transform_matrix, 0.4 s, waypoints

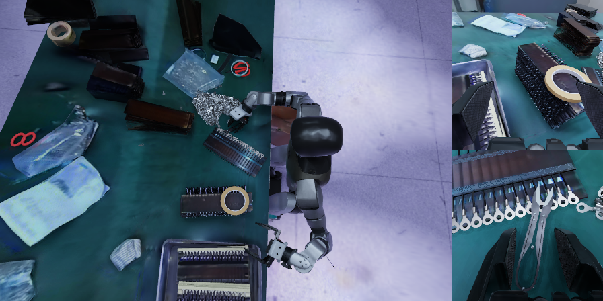R 265 -179 15, 49 58 -65, 74 -67 -3, 36. L 164 283 245, 90 -36 -26, -35 -93 7, 82. Camera 243 301 1208, 3 -30 -95, -100 -10 -1
right matrix: 0.452 0.744 0.492 0.265 0.471 -0.667 0.576 -0.179 0.757 -0.029 -0.653 0.015; gripper: 0.036
left matrix: 0.272 -0.354 0.895 0.164 -0.030 -0.933 -0.359 0.283 0.962 0.070 -0.264 0.245; gripper: 0.082

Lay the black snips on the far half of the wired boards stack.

right matrix: 0.437 0.754 0.490 0.266 0.478 -0.656 0.584 -0.177 0.762 -0.021 -0.647 0.004; gripper: 0.037
left matrix: 0.272 -0.353 0.895 0.164 -0.031 -0.933 -0.359 0.283 0.962 0.070 -0.265 0.245
